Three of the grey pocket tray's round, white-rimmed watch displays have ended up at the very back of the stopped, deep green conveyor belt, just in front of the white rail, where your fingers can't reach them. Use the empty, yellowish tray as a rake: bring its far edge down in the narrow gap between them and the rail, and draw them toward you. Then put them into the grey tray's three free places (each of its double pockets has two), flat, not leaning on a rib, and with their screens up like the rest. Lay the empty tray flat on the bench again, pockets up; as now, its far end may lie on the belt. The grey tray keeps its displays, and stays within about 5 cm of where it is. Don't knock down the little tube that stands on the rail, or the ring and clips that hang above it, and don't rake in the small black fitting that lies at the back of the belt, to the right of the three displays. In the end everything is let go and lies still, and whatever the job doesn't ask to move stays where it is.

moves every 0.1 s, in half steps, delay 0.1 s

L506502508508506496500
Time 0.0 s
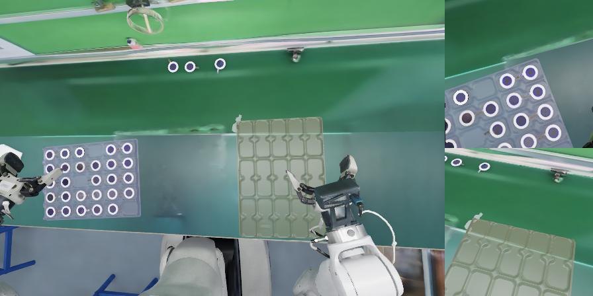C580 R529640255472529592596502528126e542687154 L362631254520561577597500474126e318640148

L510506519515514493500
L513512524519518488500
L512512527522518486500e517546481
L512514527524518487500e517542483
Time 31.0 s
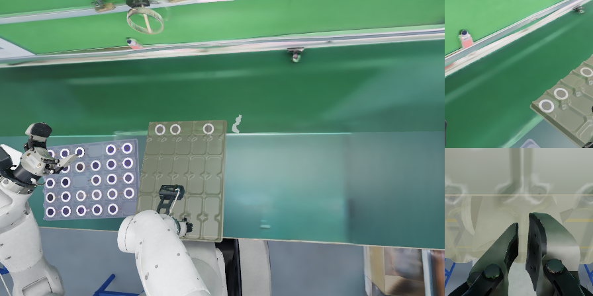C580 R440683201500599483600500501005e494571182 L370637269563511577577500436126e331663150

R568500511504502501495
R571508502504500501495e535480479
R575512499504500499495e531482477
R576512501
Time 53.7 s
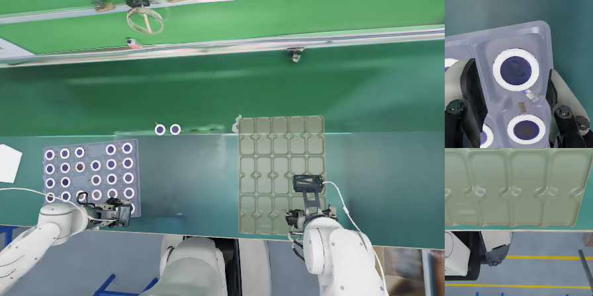C580 R531677216499600507600501502124e535562152 L378706205534594498493501400052e314618147

L504480506500500500506
L507458511500500500506
L515448531502496501508
L521452543502492501505
L529470557502486501500
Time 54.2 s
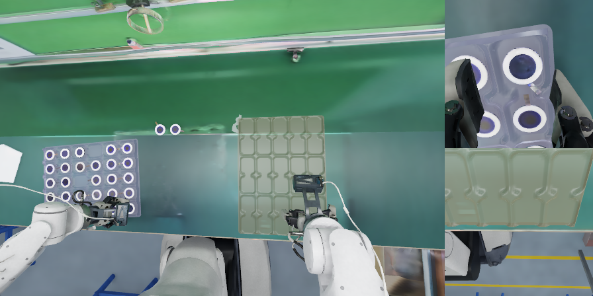C580 R531677216499600507600501502124e535562152 L380699207533594498495499400060e315618149

L532486564502484501500
L535496563501484503500
L535498563501482503500
L535498563501482503500
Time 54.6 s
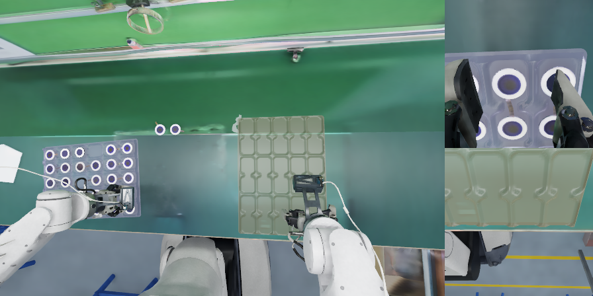C580 R531677216499600507600501502124e535562152 L387697219532595502507499400062e317622159

L533498563501482503500
L533498563500482500500
L534498561500482500500
L533500563499482502500
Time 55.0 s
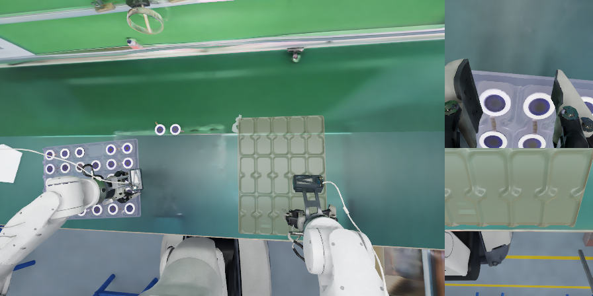C580 R531677216499600507600501502124e535562152 L393697232530595506521499402062e322626170

L536498561499482502500
L533498563501480503500
L533498563501482503500
L534500561499482502500
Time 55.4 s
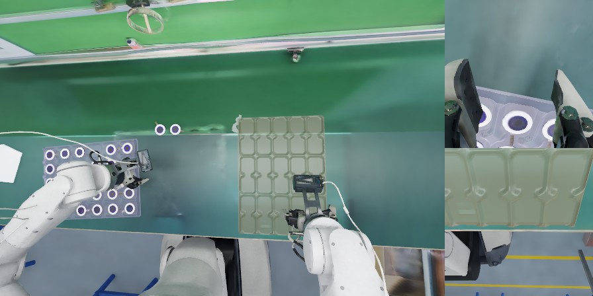C580 R531677216499600507600501502124e535562152 L400697244528596510534500406062e329629181

L534500561499482502500
L534500561499482502500
L534500561499480502500
L533500563499480502500
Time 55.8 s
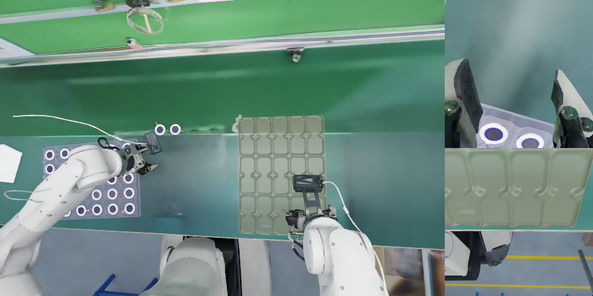C580 R531677216499600507600501502124e535562152 L407697256525596513546500411062e339631190

L533500563499482502500
L533500563499482502500
L532500560499482502500e559486538
L517498536501488503500e534482525
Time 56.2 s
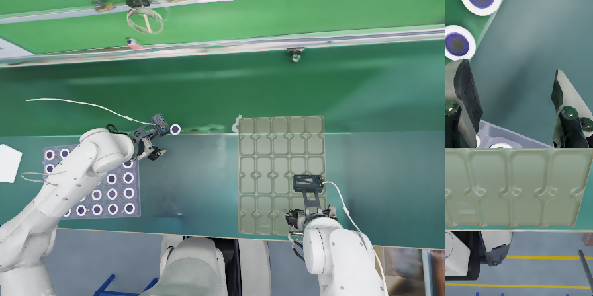C580 R531677216499600507600501502124e535562152 L414697268522596515557499418062e349632198

L511500534501492503500
L515506535499492502500
L520506535500494500500
L513502524
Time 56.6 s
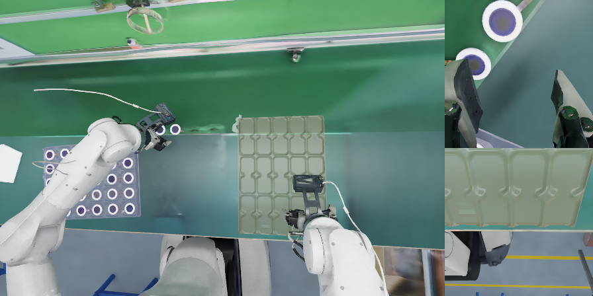C580 R531677216499600507600501502124e535562152 L418698275520597516562500422062e357630203

L508504520
L509506518500498500500
L507506515e520488509
L505504515e518486509
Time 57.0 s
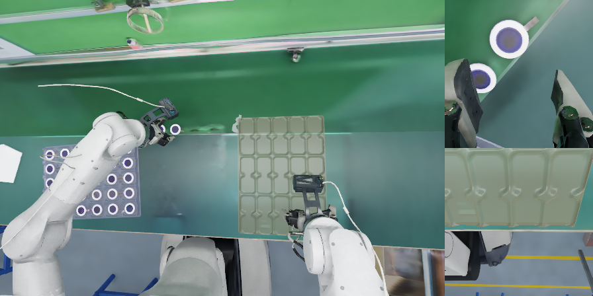C580 R531677216499600507600501502124e535562152 L420699279520597516564500423062e362630205

L501502515
L504504512
L507504511
L505502510
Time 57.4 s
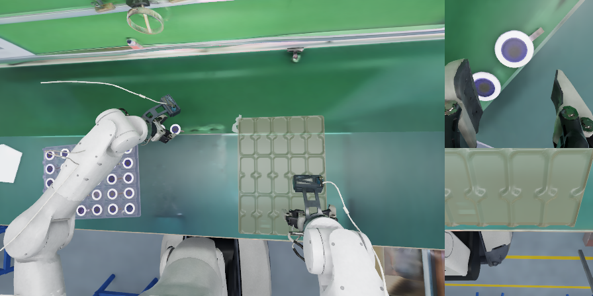C580 R531677216499600507600501502124e535562152 L421700281520597517564500423062e365629206

L502500505
hold
hold
hold
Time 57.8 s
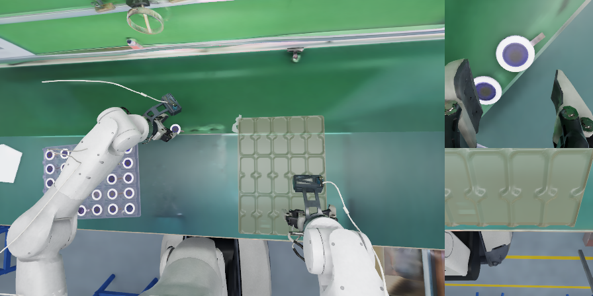C580 R531677216499600507600501502124e535562152 L422700282520597516564500423062e367629206

L499516502
L499530502
L498528499
L499526497
L500524500
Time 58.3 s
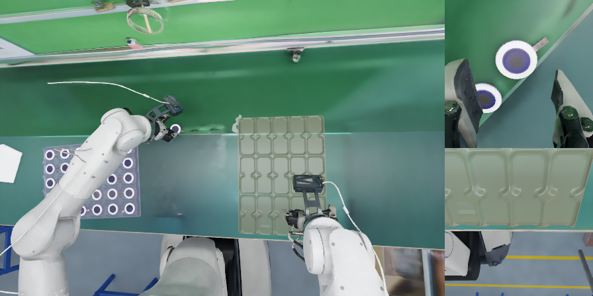C580 R531677216499600507600501502124e535562152 L422704283520597517564500423062e368631206

L501526498
L501522498
L501512498
L499512497
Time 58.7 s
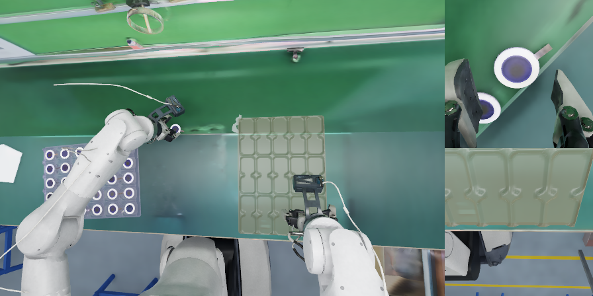C580 R531677216499600507600501502124e535562152 L422708283520597517564500423062e369632206

L500512500
L501516498
L501516498
L499512497
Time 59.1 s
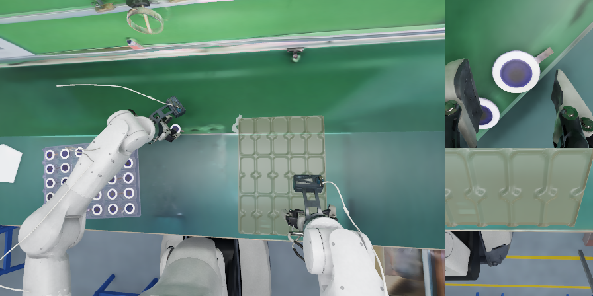C580 R531677216499600507600501502124e535562152 L422710283520597517564500423062e370633206

L498506499
L500502500500500500466
L500502500500500500466
L501502498500500500477
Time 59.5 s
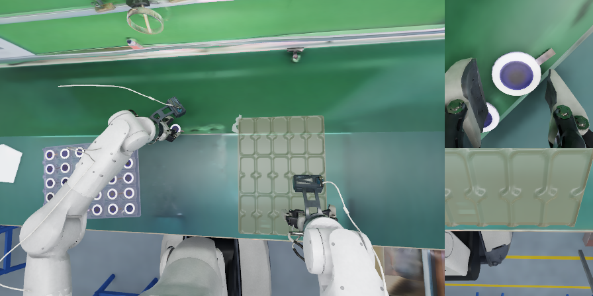C580 R531677216499600507600501502124e535562152 L422711283520597517564500423043e370634206

L501502498499500502493
L500502500499500502493
L500502500500500500493
hold
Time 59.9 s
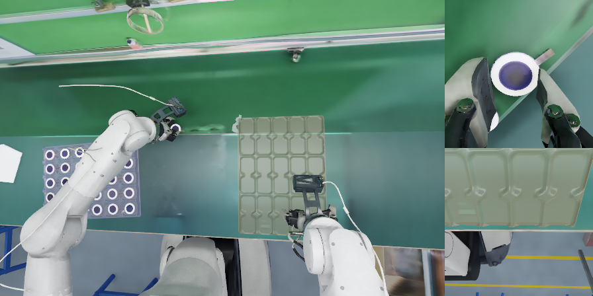C580 R531677216499600507600501502124e535562152 L422711283520597517564500423035e370634206

hold
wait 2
L492480497
L486458493
L475440491
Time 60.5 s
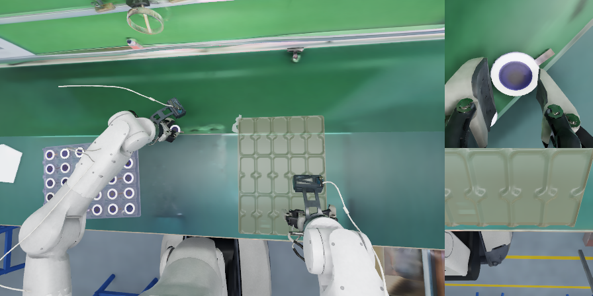C580 R531677216499600507600501502124e535562152 L421710282519597516564500423035e368633206

L470434487503498499490
L456452480503494499490
L450468474503494499490
L443484469501494498490
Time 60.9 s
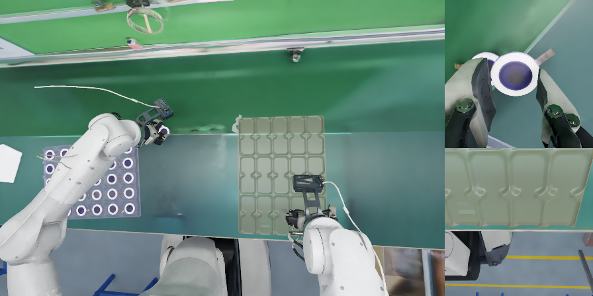C580 R531677216499600507600501502124e535562152 L413700278518597517566501425035e357629203

L443490469501494498490
L439494468500492500490
L441494469500494500490
L441494469501494498490
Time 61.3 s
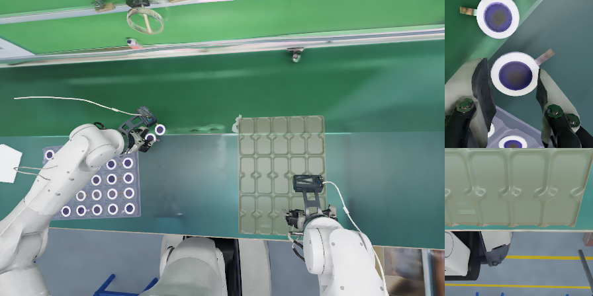C580 R531677216499600507600501502124e535562152 L400699272517597518569501428035e345628196

L441494469501492498490
L441494469501492498490
L441494469501494498490
L439496468501494498490
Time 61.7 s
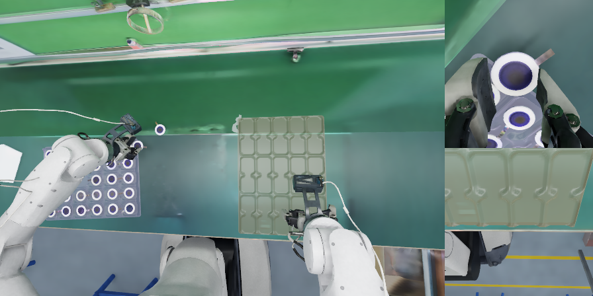C580 R531677216499600507600501502124e535562152 L388699265517597519573501431035e335626188

L441496469501492498490
L441494469500492500490
L441494469502494501490
L440494470503494499490
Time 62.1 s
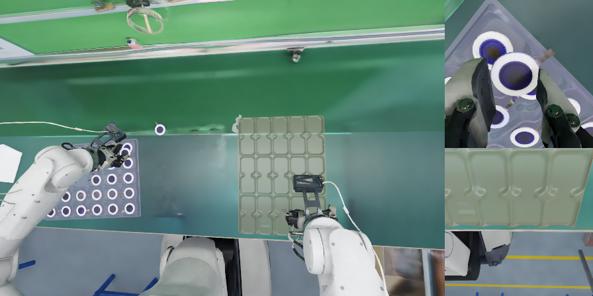C580 R531677216499600507600501502124e535562152 L376699258516597519576501435035e327625179

L439496470501494498490
L439496470500492500490
L441494469500492500490
L441494469501494498490
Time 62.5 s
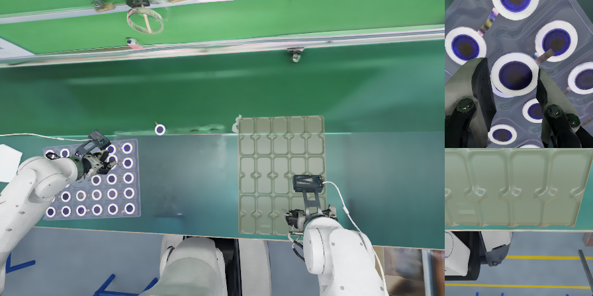C580 R531677216499600507600501502124e535562152 L363699252515597520579501439035e321622169

L439496470501494498490
L437496469502492501490
L439496468502492501490
L439498468500494500490
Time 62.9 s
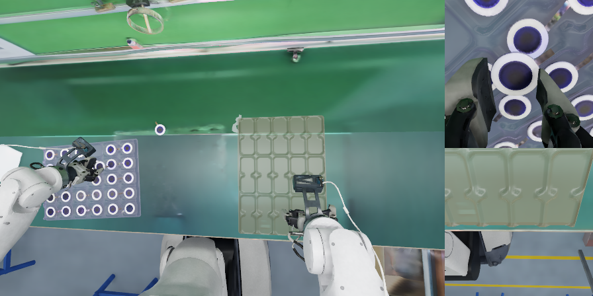C580 R531677216499600507600501502124e535562152 L351699246514597521582501443035e317620160

L437498467500492500490
L437498467500492500490
L439498468500492500490
L464498483
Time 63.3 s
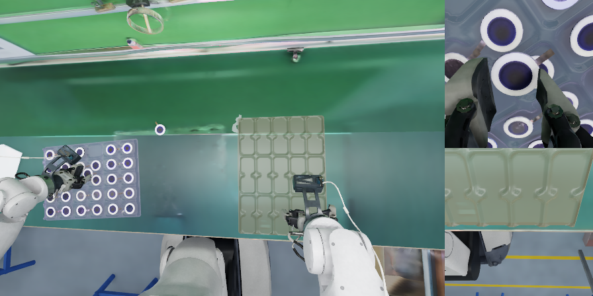C580 R531677216499600507600501502124e535562152 L338699239513597522585501447035e315617151

L469500485
L469504485
L462506482500496500490
L474502489
